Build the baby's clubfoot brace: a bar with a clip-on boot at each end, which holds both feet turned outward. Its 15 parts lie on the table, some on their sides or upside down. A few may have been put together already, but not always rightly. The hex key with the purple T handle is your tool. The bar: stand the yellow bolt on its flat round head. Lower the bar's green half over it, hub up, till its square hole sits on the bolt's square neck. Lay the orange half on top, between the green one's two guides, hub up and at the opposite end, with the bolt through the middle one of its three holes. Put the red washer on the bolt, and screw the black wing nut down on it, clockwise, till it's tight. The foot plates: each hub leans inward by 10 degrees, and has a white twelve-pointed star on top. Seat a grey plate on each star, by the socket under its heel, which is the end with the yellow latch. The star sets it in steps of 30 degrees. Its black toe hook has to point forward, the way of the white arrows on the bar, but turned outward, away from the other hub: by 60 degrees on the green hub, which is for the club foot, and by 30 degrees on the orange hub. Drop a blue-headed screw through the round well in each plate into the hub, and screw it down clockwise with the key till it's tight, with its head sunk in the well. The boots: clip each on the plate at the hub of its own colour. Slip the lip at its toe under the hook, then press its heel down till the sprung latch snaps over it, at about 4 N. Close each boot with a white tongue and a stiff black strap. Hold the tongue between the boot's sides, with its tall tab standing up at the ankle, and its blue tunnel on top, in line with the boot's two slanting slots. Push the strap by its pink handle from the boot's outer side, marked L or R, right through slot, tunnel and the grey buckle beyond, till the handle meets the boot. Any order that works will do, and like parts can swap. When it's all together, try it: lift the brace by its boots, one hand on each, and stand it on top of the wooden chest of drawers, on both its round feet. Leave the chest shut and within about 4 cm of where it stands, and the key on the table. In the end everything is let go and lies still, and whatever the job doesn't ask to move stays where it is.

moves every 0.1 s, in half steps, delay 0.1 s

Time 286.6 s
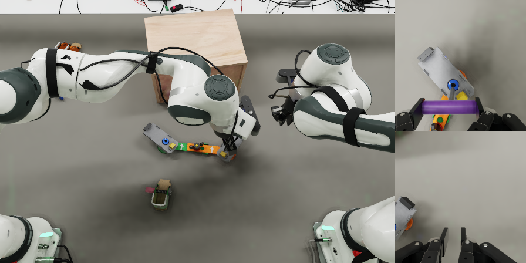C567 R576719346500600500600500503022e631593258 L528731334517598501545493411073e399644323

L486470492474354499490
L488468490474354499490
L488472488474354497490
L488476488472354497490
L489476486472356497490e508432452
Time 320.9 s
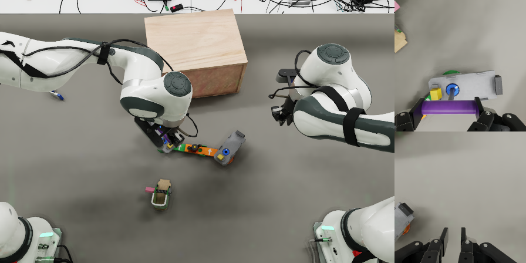C567 R576719346500600500600500503022e631593258 L473737340483599502432487572073e373629323

L504502498
L504502498
L502502496
L502502496
L502502496
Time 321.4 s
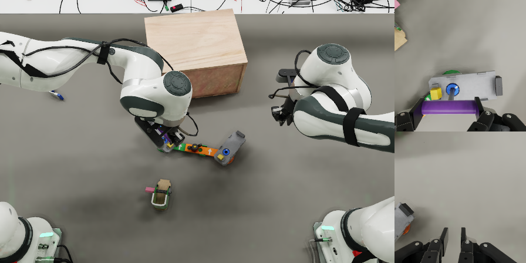C567 R576719346500600500600500503022e631593258 L474737341484599503432487572073e373630323

L502502496
L502502496
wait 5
L498500498502490500490
L498500498504478500490
L500494498502482500490
L500488498500488500490
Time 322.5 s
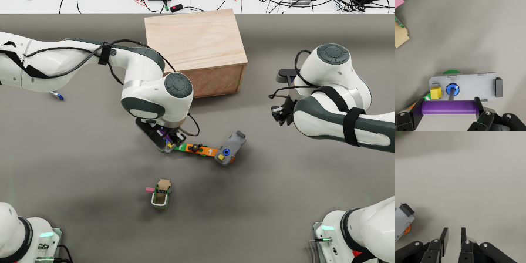C567 R576719346500600500600500503022e631593258 L474737340483599504427485567073e373629323

L502482498
L502476498
L502472498
L502466498
L502466498
L502466498
L502468500
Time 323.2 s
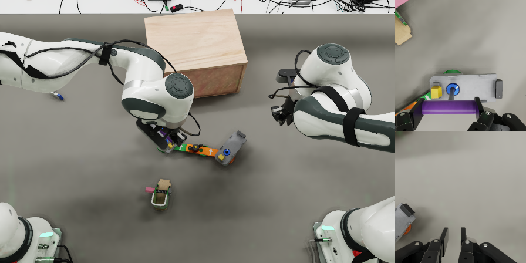C567 R576719346500600500600500503022e631593258 L475736340483599504426485566073e374629322

L500468500
L498472502
L494480502
L490490504
L486498504
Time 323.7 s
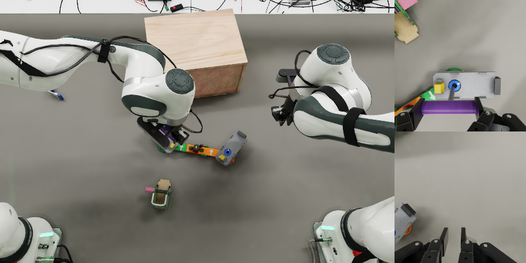C567 R576719346500600500600500503022e631593258 L476732340484599503425486564072e374627321

L488504502
L490506500
L494506500
L496506500
L498506500
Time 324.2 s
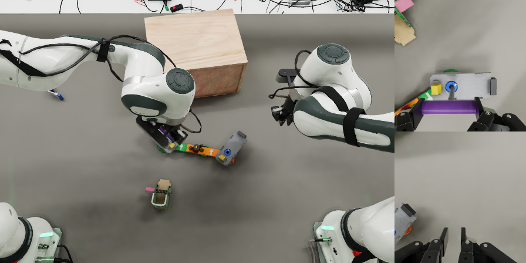C567 R576719346500600500600500503022e631593258 L475732340483598503426485565072e374626321

L500504498
L500504498
L502504496
L502504496
L502504496
L502504496
L502502498
L502502498
hold
L506502494498506498490
L510502490498510498490
L512502490504476498490
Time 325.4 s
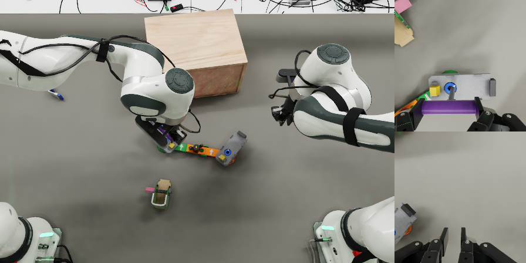C567 R576719346500600500600500503022e631593258 L474733340482598503427485567072e374627321

L512500492510440496490
L514500494516410497490
L512500498520396497490
L508500504524390499490
L506494510526388501490
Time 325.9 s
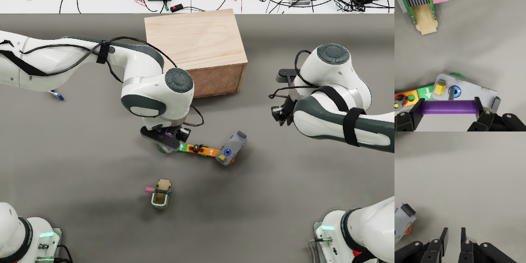C567 R576719346500600500600500503022e631593258 L476734337485599498403485521072e374626320

L504488514528388503490
L501488516530388503490e540436441
L501488516530388503490e542436439
L499488518530388503490
L497488518530388505490
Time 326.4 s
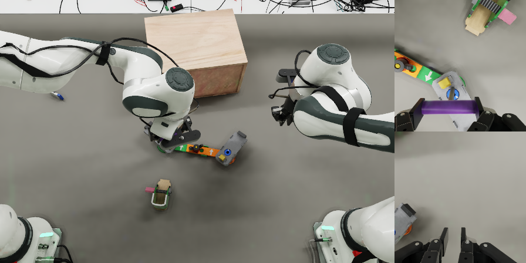C567 R576719346500600500600500503022e631593258 L476735338485599498415486449072e378621316

L495488516530388503490
L495488516530388503490
L495488516530388503490
L493488516524422503490
L493490516518456503490
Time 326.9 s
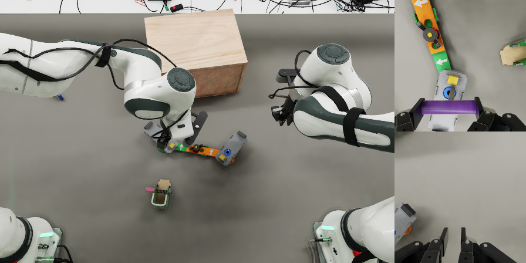C567 R576719346500600500600500503022e631593258 L477735338484599498468493405072e382617311

L494492514514480502490
L494492510510490502490
L496494510510494502490
L496494508510496502490
L496494508510496502490
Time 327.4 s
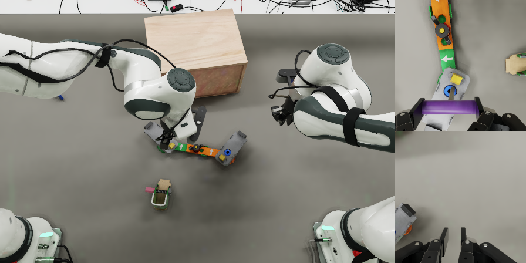C567 R576719346500600500600500503022e631593258 L477735339484599499475495403072e383616310

L496494508510496502490
L496494508510496502490
L494492508508498502490
L494492506506498502490
L496494504
L500494502
